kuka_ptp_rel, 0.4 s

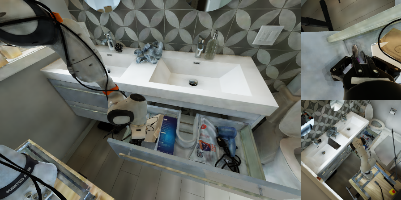R joints -4 47 -22 -130 29 158 50, 339 -257 -245, -27 0 -96, 95 -17 -27, 31. Camera 122 -491 451, 61 35 -71, 45 -89 -5

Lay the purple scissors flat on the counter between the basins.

PTP_REL {A1 3.09, A2 -2.63, A3 -3.13, A4 -0.34, A5 -0.67, A6 -3.11, A7 0.66}
GRIP(0.0)
